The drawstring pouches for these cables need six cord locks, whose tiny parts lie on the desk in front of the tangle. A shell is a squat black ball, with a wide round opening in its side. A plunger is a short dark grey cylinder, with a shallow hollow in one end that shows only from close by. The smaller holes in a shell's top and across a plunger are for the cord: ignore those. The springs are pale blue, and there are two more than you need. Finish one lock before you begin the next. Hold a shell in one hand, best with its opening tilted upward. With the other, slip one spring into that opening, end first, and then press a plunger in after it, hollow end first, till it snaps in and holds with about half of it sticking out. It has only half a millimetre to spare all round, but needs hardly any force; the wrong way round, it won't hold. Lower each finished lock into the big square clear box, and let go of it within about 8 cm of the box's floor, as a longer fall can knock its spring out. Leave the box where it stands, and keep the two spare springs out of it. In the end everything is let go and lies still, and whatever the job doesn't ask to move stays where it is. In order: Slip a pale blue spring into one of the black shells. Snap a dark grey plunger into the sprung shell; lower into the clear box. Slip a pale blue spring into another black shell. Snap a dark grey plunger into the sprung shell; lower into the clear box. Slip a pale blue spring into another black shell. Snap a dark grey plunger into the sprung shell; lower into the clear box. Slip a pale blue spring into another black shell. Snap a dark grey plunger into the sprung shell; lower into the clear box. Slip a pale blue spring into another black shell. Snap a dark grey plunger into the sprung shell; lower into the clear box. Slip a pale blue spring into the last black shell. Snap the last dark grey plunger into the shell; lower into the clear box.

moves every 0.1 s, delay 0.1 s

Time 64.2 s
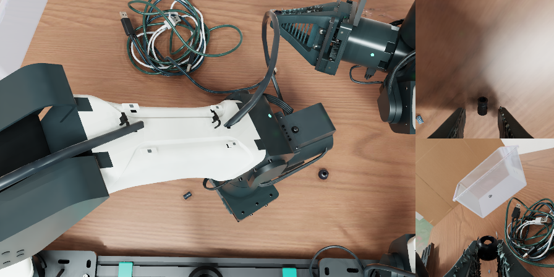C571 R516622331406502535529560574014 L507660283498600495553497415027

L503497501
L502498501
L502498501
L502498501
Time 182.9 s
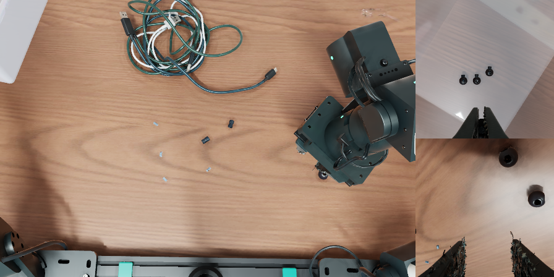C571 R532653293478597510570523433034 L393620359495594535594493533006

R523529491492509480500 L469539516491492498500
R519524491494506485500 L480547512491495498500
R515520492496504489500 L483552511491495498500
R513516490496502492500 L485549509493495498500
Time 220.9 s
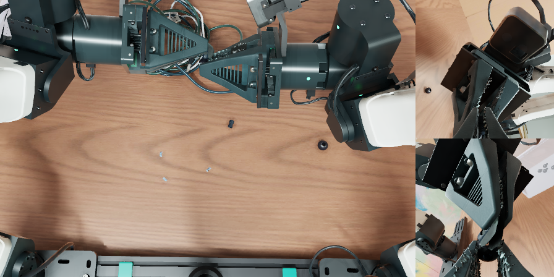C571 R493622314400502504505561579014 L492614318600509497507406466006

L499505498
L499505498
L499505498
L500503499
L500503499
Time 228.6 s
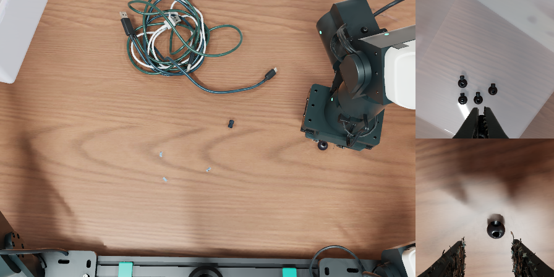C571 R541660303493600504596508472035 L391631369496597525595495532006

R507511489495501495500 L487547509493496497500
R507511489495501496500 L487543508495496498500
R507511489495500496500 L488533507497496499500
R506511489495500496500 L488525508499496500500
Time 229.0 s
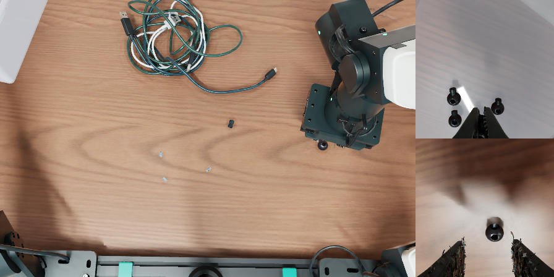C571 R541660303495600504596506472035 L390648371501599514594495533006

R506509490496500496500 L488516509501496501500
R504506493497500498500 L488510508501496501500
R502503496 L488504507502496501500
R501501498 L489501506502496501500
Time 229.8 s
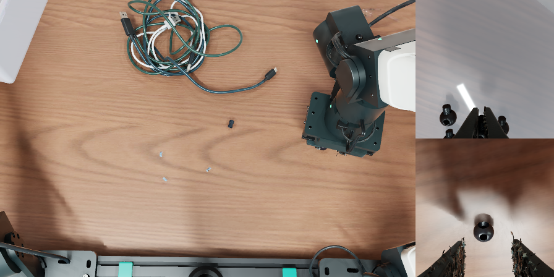C571 R542663300498600501596503472035 L389654372501599512594495533006

L491501503501496501500
L494501501501497501500
L497500499
hold
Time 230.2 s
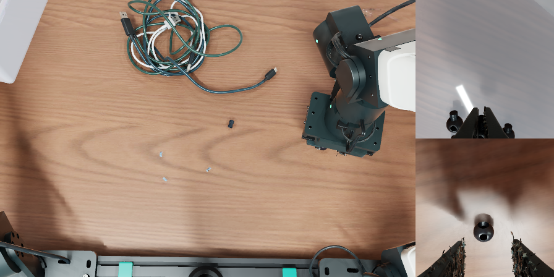C571 R542663300498600501596503472035 L387654373500599513593495536006

hold
hold
L501500499500500500523
L501500499500500500523
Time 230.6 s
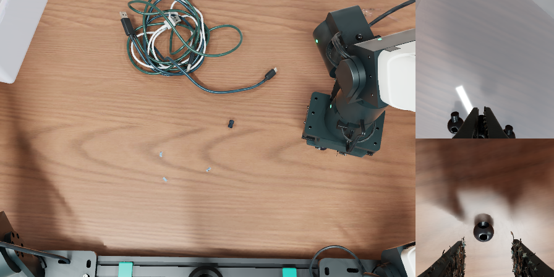C571 R542663300498600501596503472035 L387654374500599514593495536010

L501501498499500500514
L501500498
hold
hold
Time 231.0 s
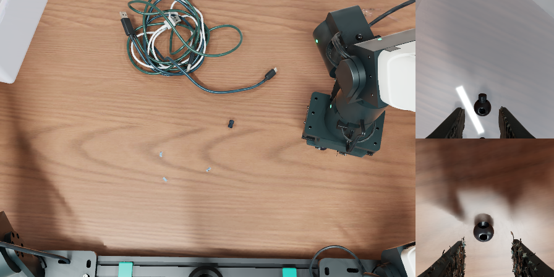C571 R542663300498600501596503472035 L387654374499599514593496536028

hold
hold
L501494499
L502488498501500500500
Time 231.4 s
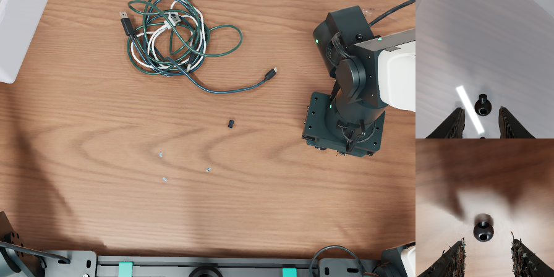C571 R542663300498600501596503472035 L387654373499599513593496536028

L501471498505500501500
L501454498508500503500
L501430497512500505500
L501413497516500506500
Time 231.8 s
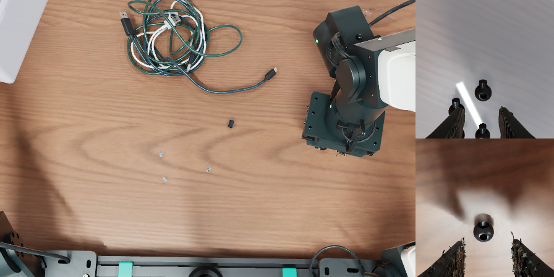C571 R542663300498600501596503472035 L388650371500599513593496536028

L504414492516501506500
L505425487514502506500
L513440472507507504500
L519449459501513502500
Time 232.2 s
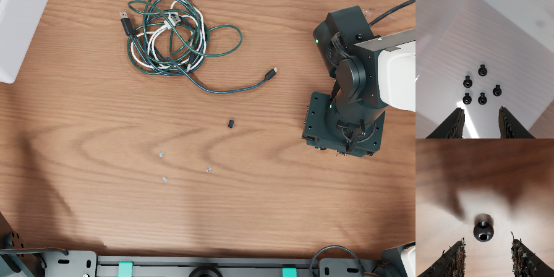C571 R542663300498600501596503472035 L389626367494596527593496535028

L526458447495519500500
L530463444494524499500
L542478446494525498500
L554490449494525496500
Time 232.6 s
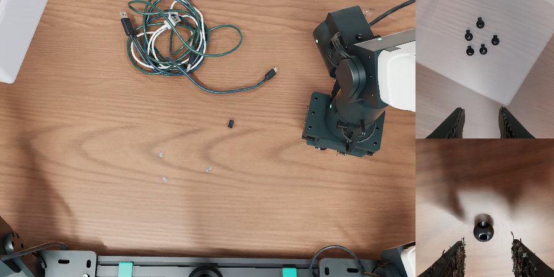C571 R542663300498600501596503472035 L397615348498598519598498522028

L566504454495521494500
L575511461496519494500
L578518467497514494500
L576521471498510495500
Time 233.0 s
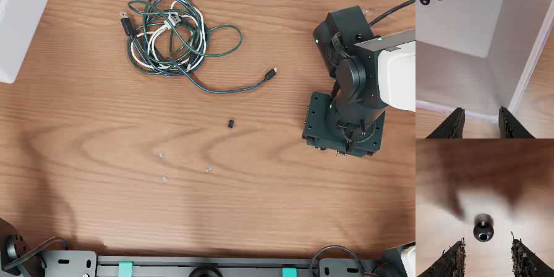C571 R542663300498600501596502472035 L416618331504600507600496501028

L575524472498505495500
L574526472498502496500
L573528472499499497500
L572530471498498498500
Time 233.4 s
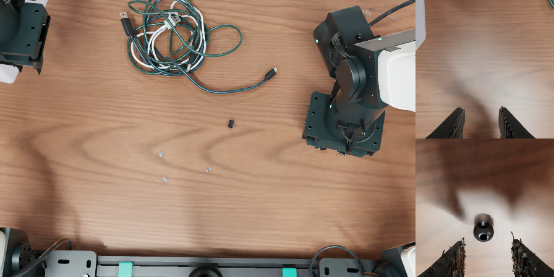C571 R542663300498600501596502472035 L440628320506600502599494489028

L568532470498496499500
L566534470498495499500
L558535472498495500500
L551537474498494501500
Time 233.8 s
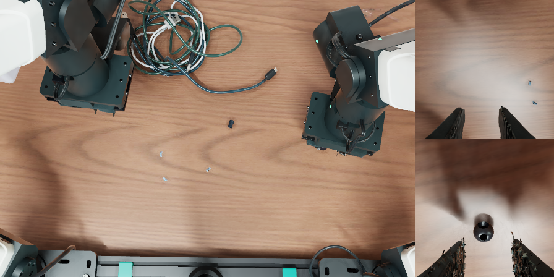C571 R542663300498600501596502472035 L463639309506600500599494485028

L540539477497494502500
L532538480497495502500
L520533487498495502500
L513530491499497502500
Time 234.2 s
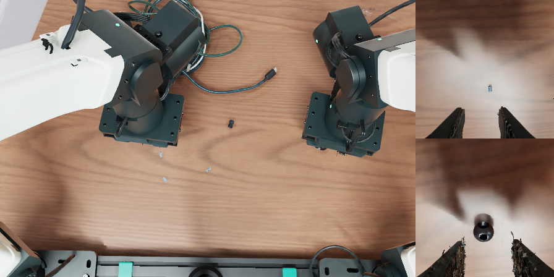C571 R542663300498600501596502472035 L477651302505600498599494486028

L506522494499498502500
L502516496
L501509498
L501506499
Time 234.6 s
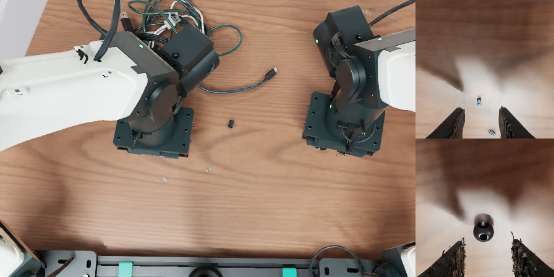C571 R542663300498600501596502472035 L479658301504600497599496489028

L501504499
L502504499
L501503499
L502503499
L501503499
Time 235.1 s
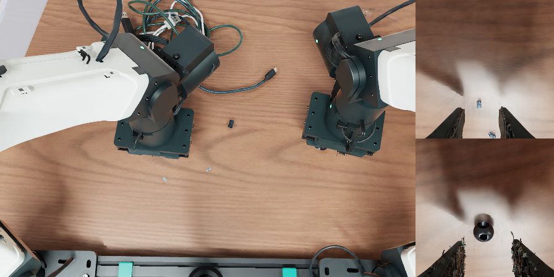C571 R542663300498600501596502472035 L479659301504600497599496489028

L501502499
hold
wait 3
R499504500500501500500 L499502501500499500494
R498507500 L499504502500499500494
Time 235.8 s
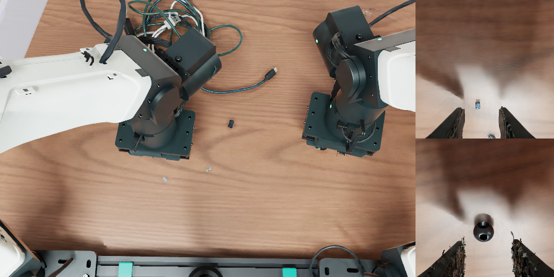C571 R542663300498600500596502472035 L479659300503600497599496489027

R498510499500502500500 L498505502500499500495
R498510498 L497504502
R498510496 L497505501
R499510495 L498506501
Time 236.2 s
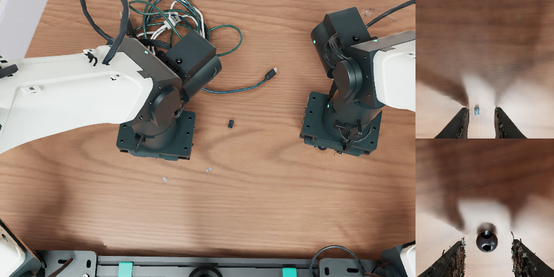C571 R542665301497600501596503472035 L479661301504600498599496489021

R500509496 L498506501
R500508495 L498504501
R500506495 L498502501
R500505496 L498501501
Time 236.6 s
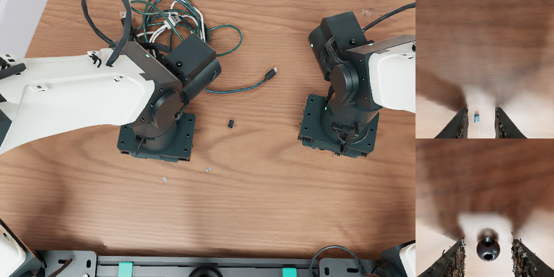C571 R542667301497600501596503471035 L479662300504600497599496489021

R500504496 L498501501
R500504496 L498500502
R500503496 L498500501
R500503496 L499500501
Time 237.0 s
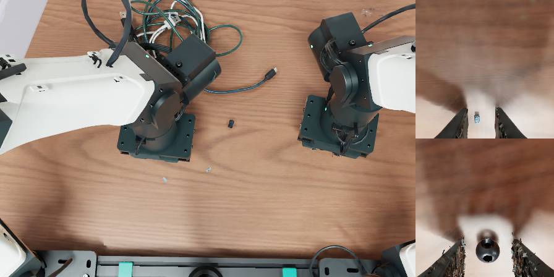C571 R542667301497600501596503471035 L479663300504600497599496489021

R500502497 L499500501
hold
hold
hold
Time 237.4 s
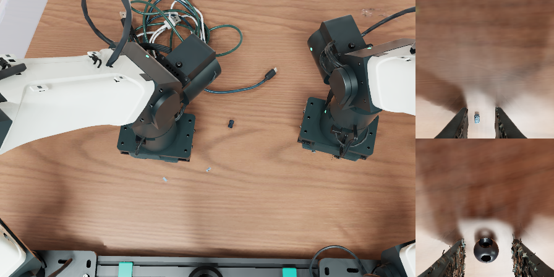C571 R542668300498600500596502471035 L479663300504600497599496489021

hold
hold
hold
R499501498499502500494 L499500501500498501494
R499501498499502501494 L498500501501497501494
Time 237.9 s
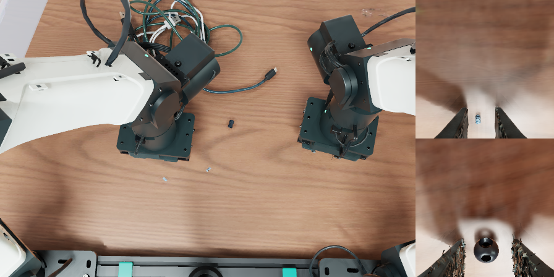C571 R542668300498600500595502470034 L479663301504600497599496489020

R499501498499502501489 L498500501501497501491
R500501498499501500489 L498500501501497501492
R500501498499501500489 L498500500501498501494
R500501498499500500489 L499500500500499501495
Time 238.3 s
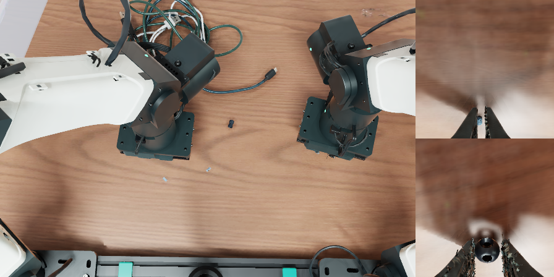C571 R542668300498600501595502468019 L479663301503600498600496491005

R500501498499500500491
R500501498499500500492
R499496500500500501495 L500495501500499500500
R498491502500500502495 L502491503500499499500
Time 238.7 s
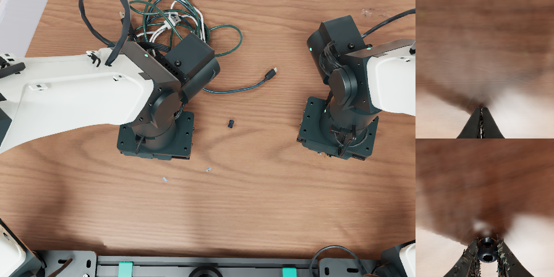C571 R541668300498600501595502468014 L479663301503600498600496492002

R491480508505500509504 L506479508501498491504
R483469516510499516500 L511467513503497482500
R472458525518497525500 L519453519506498469500
R467455528522496532500 L524447518508500460500
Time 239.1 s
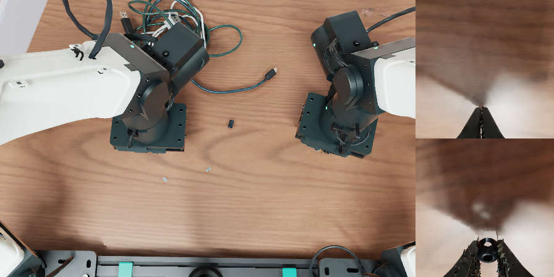C571 R538663302489599506594512468014 L477658304509600500600491498002

R464455526525492536500 L524448514509505455500
R463458519525488537500 L523450508510509453500
R462458514526484536500 L522450505513513453500
R462458511527481536500 L522447503517516453500
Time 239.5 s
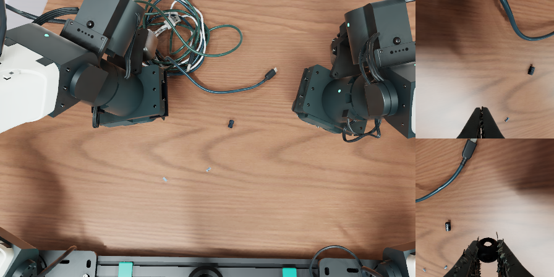C571 R528652313456583533584551482014 L478645312548586514587451499002

R464457507528478533500 L522445501521520455500
R466458504528476531500 L520443498524523457500
R468460500527474527500 L519443495527525461500
R470465496525474523500 L518443491530527465500
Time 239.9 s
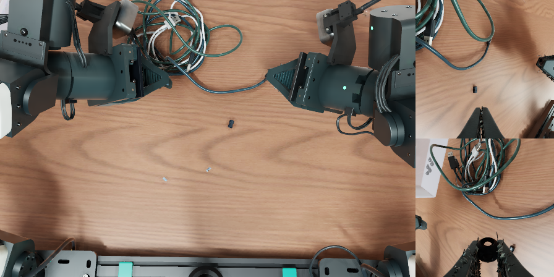C571 R517639320426548547562576521014 L479633318581553526559423476002

R474472492522474519500 L517448487529527471500
R476475490521475516500 L515456485526527477500
R477479488519476513500 L515468483521524483500
R479482487518477510500 L514474483518522487500
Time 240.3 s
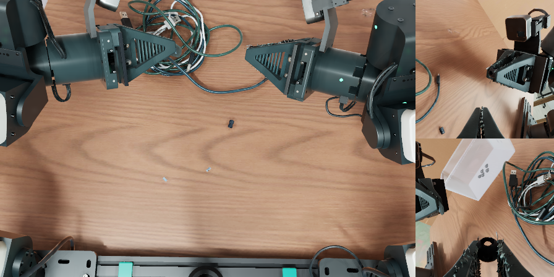C571 R508629323409518537538573557014 L482619321596519521528426439002

R479486484515479508500 L515481483514519491500
R479485485515480507500 L517486484511517493500
R479489483510482505500 L520490485508514495500
R480494481506485503500 L522494485505513497500
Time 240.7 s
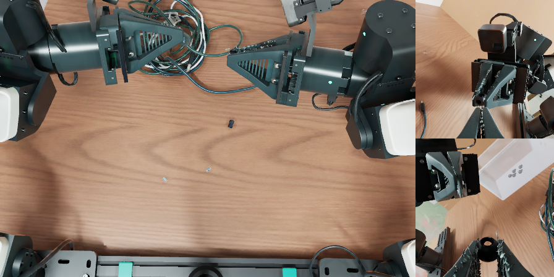C571 R501626318402505520519564574014 L485614321599506512513437423002

R480490485505488502500 L519496487503510498500
R480487490504490501500 L516496489503508498500
R485486498504493501500 L511494492503506498500
R490483505505496502500 L507495493502505499500
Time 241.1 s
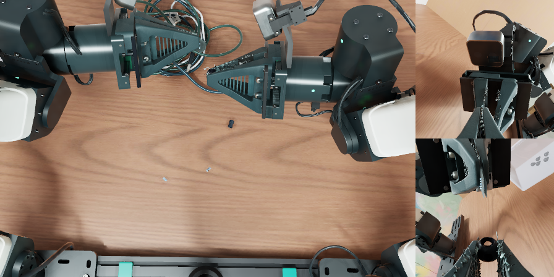C571 R495626312400504507508564576014 L490614319600503506507439421002

R495483507505498502500 L505496493502505500500
R497486506504499502500 L505495493502505500500
R497488505504499501500 L505495493503505499500
R497488505504499501500 L505493494504505499500
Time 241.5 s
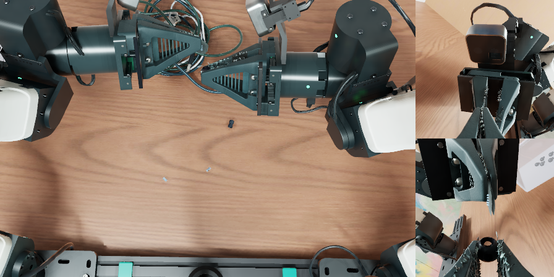C571 R494625312400504506507564577014 L490614319600504506507438422002

R497487505505499502500 L504494495503504499500
R498486505506499502500 L503496496502504500500
R498489504505499502500 L502496497502503500500
R499492502503499501500 L502495498502502500500
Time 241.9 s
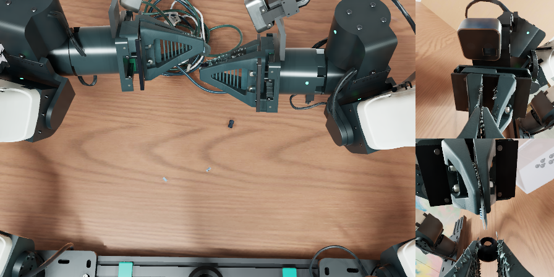C571 R493624313400503505506563577014 L491614317600503503505438421002

R500494501 L501494500503501499500
R500496500 L501495500
L500496501
hold
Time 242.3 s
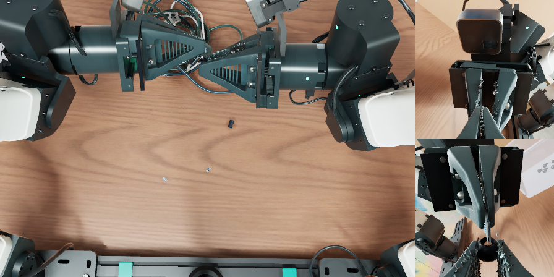C571 R493622314400502504505561579014 L491613317600503502503440420002

hold
hold
hold
hold
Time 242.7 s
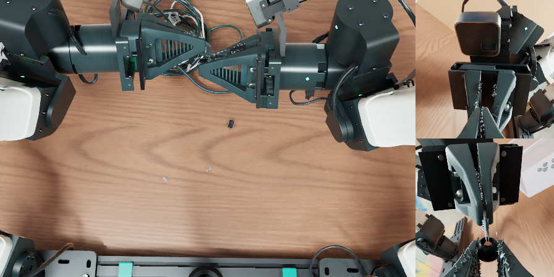C571 R493622314400502504505561579014 L491613317600503502503440420002

hold
L499503499
L498505498
L498507497
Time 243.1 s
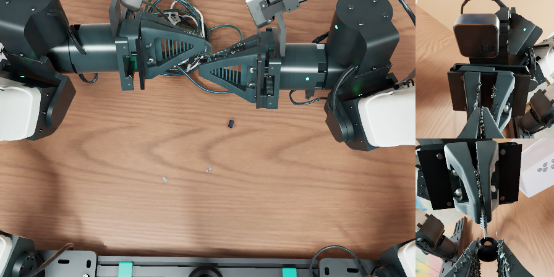C571 R493622314400502504505561579014 L491612317600502502503442419002

L498510496497500501500
L498512495496500501500
L498513495496500501500
L498514494496500501500
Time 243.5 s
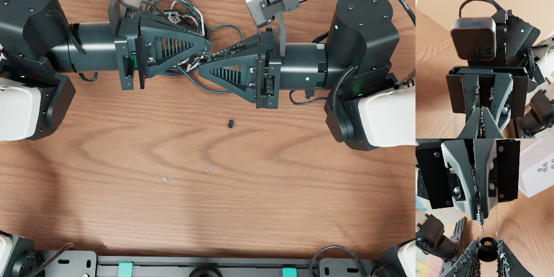C571 R493622314400503504505561579014 L491612317600501502502443418002

L498516494495500502500
L498517494494500502500
L498516494495499502500
L498515494495500501500
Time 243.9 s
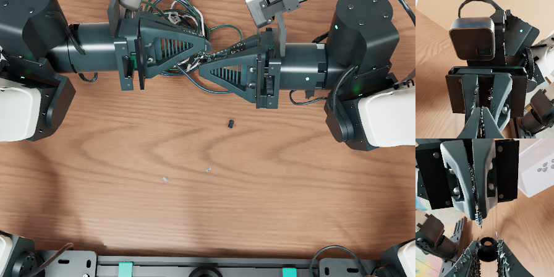C571 R493622314400503504505561579014 L491612317600501502502443418002

L498514495496500501500
L499514496495500501500
L499513497495500502500
L499508498497500501500
